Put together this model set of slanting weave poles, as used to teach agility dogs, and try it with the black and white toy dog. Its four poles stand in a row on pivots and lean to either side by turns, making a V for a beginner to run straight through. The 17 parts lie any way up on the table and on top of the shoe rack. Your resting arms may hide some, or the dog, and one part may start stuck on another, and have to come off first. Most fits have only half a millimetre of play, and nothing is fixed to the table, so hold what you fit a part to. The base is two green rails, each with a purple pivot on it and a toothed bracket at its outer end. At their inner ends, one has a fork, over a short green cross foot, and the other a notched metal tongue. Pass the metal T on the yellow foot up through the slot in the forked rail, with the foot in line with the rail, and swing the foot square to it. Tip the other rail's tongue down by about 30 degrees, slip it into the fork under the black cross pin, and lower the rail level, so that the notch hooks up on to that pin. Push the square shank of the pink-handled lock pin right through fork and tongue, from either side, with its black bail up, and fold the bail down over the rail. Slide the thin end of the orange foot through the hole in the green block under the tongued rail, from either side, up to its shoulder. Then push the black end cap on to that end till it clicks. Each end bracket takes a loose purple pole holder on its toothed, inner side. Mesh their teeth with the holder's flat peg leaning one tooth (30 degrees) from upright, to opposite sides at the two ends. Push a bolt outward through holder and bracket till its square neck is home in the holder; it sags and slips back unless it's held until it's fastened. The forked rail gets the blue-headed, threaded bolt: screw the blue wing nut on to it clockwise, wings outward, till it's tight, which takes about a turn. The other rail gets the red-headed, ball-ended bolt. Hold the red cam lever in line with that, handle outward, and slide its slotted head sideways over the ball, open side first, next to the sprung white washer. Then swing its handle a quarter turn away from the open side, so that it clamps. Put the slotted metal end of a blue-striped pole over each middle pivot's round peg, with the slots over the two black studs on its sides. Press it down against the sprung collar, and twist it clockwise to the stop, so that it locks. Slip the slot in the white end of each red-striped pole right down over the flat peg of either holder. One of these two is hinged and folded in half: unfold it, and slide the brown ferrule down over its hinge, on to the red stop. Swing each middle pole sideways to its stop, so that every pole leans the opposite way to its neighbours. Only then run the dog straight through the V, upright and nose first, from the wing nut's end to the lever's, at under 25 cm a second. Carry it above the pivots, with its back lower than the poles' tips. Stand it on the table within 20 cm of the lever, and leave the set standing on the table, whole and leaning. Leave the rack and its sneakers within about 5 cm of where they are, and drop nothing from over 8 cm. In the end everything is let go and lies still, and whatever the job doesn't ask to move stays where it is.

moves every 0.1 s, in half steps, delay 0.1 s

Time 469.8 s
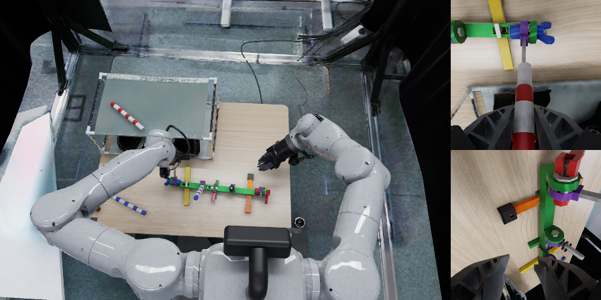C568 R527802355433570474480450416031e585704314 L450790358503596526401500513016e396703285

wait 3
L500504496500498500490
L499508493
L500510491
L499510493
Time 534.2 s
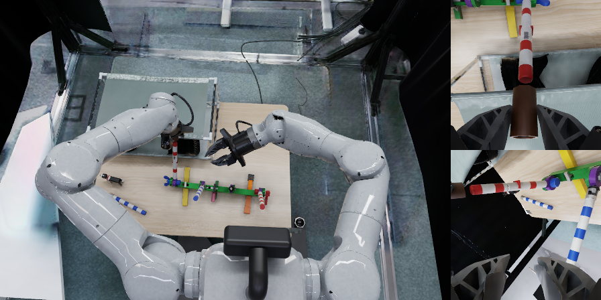C568 R482765346414543473550562439030e585698315 L453770373502598522401499513023e414665302

L499510493
L498508495
L497504497
L497502497
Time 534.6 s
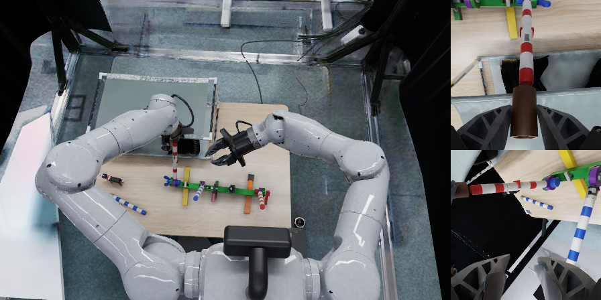C568 R482765346414543473550562439030e585698315 L453771372501598522401498513023e414666302

L499502497
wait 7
L498502499502500501490
hold
hold
hold
hold
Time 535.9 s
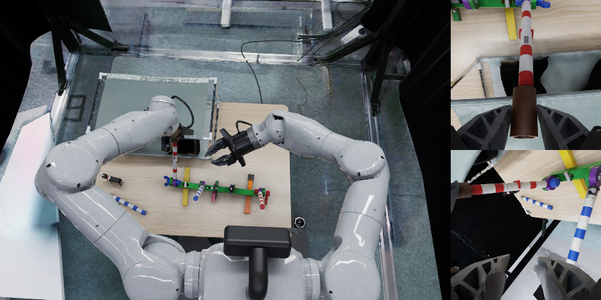C568 R482765346414543473550562439030e585698315 L453771372501597522401498513023e414666301

hold
L498500499
L497500497
L497502497
L499502497
L499502497
L498504499
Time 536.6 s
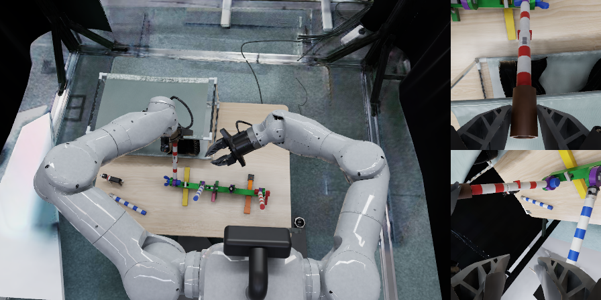C568 R482765346414543473550562439030e585698315 L452772372501597522401498513023e413666301

hold
L501502503
L501502503
L504502502
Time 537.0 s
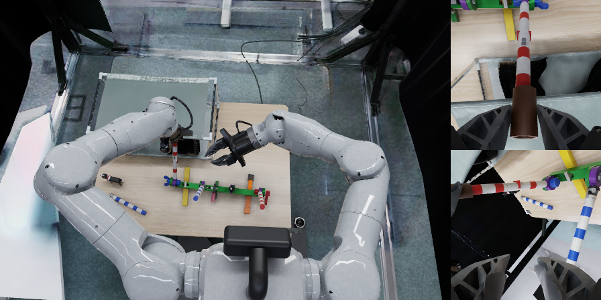C568 R482765346414543473550562439030e585698315 L452772372501597522401498513023e413666301

L504502500
L504502500
L503500497
L503500497
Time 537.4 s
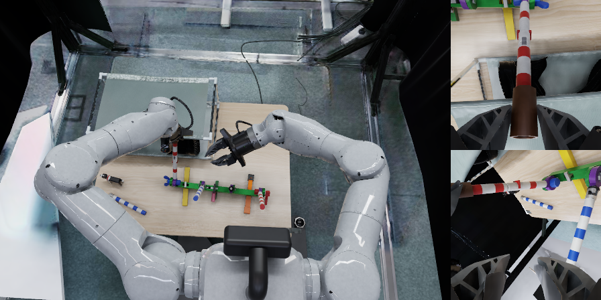C568 R482765346414543473550562439030e585698315 L452772372501597523401498513023e413666301

L502498496
hold
L498500499
hold
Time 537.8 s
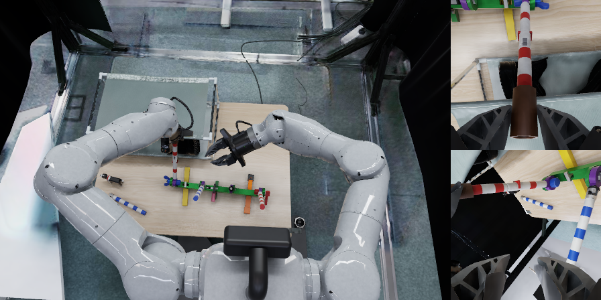C568 R482765346414543473550562439030e585698315 L452772371501597523401498513023e413666301

L498502499
L499504502
L499504502
L502504501
L504502500
L504500500
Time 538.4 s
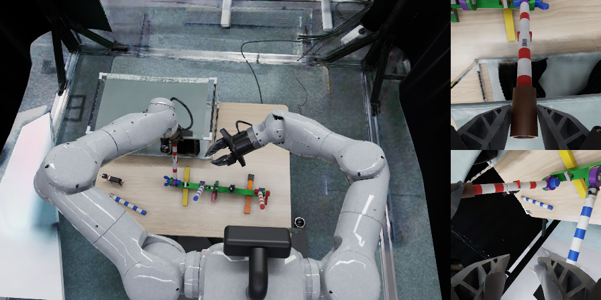C568 R482765346414543473550562439030e585698315 L452773371501597523401498513023e413666301

hold
L503500497
L503500497
L502500496
L499502497
L499506497
L499506497
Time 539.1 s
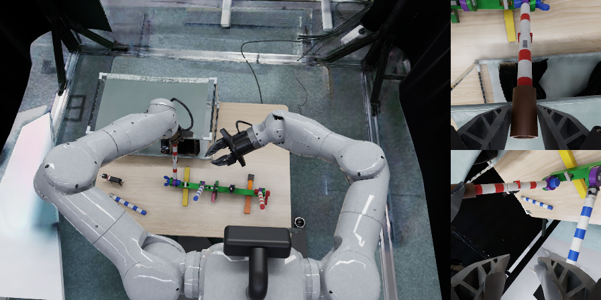C568 R482765346414543473550562439030e585698315 L452773371501597523401498513023e413666301

L501504498
hold
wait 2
L500514491
L498528484
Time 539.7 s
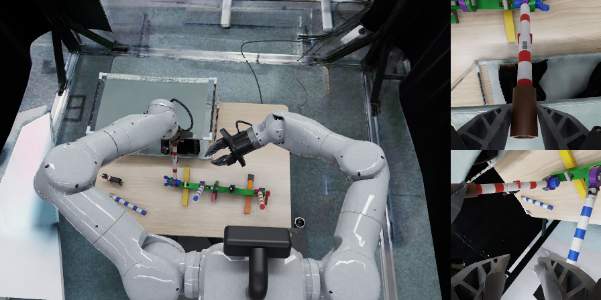C568 R482765346414543473550562439030e585698315 L452774371501597523401498513023e412667301

L498536475
L496536474
L495534476
L495534476
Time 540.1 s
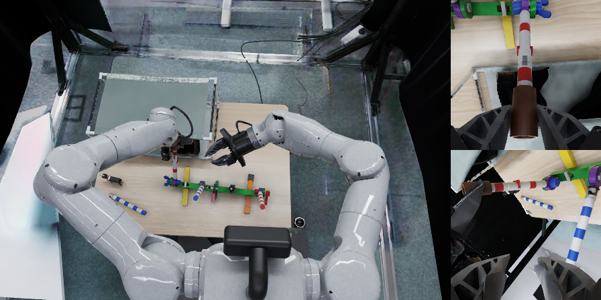C568 R482765346414543473550562439030e585698315 L452780367501597523401498513023e411669301

L496534474
L497530477
L498522484
L499518488
